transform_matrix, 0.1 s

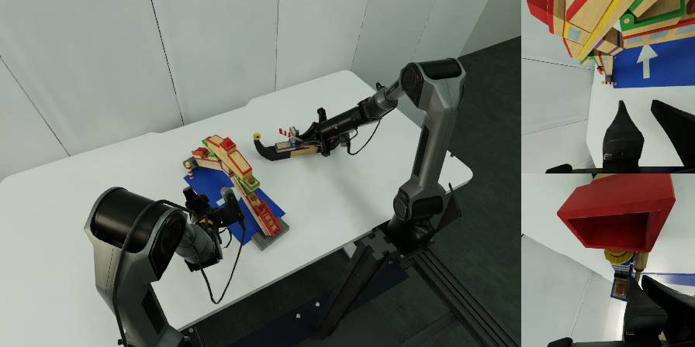R 386 -265 87, 49 55 -67, -85 46 -25, 16. L 288 119 119, 81 -25 -53, -57 -14 -81, 45. Camera -179 207 804, 55 -30 -78, -48 -88 0
right matrix: -0.169 -0.852 0.495 0.386 -0.700 0.457 0.549 -0.265 -0.694 -0.254 -0.674 0.087; gripper: 0.016
left matrix: -0.131 -0.566 0.814 0.288 -0.959 -0.136 -0.249 0.119 0.252 -0.813 -0.525 0.119; gripper: 0.045

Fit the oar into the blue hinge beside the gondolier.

right matrix: -0.169 -0.852 0.495 0.386 -0.700 0.457 0.548 -0.266 -0.694 -0.254 -0.674 0.087; gripper: 0.017
left matrix: -0.131 -0.566 0.814 0.288 -0.959 -0.137 -0.249 0.119 0.253 -0.813 -0.524 0.119
